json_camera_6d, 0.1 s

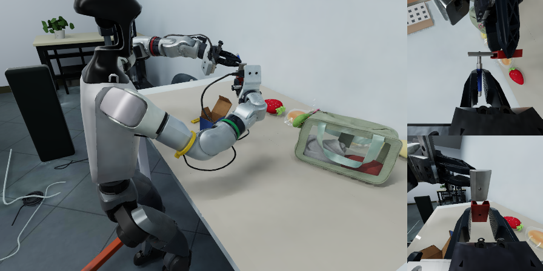R 122 -183 803, -15 -65 75, 99 -7 14, 29. L 111 -239 790, 95 32 3, -23 62 75, 9. Camera 483, 0 -86 -50
{"right": {"position": [0.122, -0.183, 0.803], "rotation": [0.037, -0.760, -0.649, 0.989, -0.067, 0.135], "gripper": 0.029}, "left": {"position": [0.111, -0.239, 0.790], "rotation": [-0.226, 0.719, -0.657, -0.230, 0.617, 0.753], "gripper": 0.009}}

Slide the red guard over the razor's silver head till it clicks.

{"right": {"position": [0.122, -0.183, 0.803], "rotation": [0.037, -0.760, -0.649, 0.989, -0.066, 0.133], "gripper": 0.000}, "left": {"position": [0.111, -0.241, 0.792], "rotation": [-0.205, 0.722, -0.661, -0.233, 0.621, 0.749], "gripper": 0.000}}
